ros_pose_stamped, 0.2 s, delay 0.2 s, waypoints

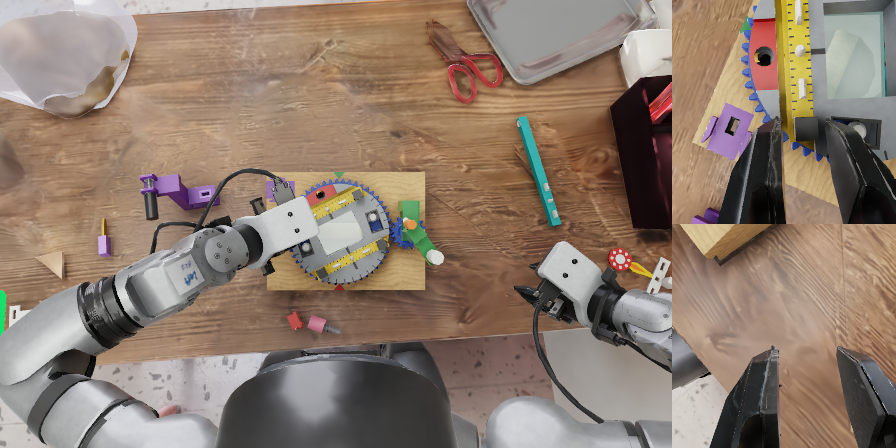R 175 -257 97, 41 44 -80, 76 -65 3, 31. L 266 57 111, 40 -51 -76, -91 -35 -24, 23. Camera 106 9 737, 24 -1 -97, -5 -100 0
right_pose: {position: {x: 0.1750, y: -0.2568, z: 0.0967}, orientation: {x: -0.861, y: -0.400, z: -0.292, w: 0.117}}
right_gripper: {position: 0.0307}
left_pose: {position: {x: 0.2659, y: 0.0571, z: 0.1105}, orientation: {x: 0.751, y: -0.563, z: 0.333, w: 0.089}}
left_gripper: {position: 0.0234}

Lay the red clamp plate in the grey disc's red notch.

right_pose: {position: {x: 0.1618, y: -0.2111, z: 0.1239}, orientation: {x: -0.857, y: -0.404, z: -0.294, w: 0.124}}
right_gripper: {position: 0.0316}
left_pose: {position: {x: 0.2535, y: 0.0798, z: 0.1452}, orientation: {x: 0.768, y: -0.523, z: 0.346, w: 0.131}}
left_gripper: {position: 0.0243}
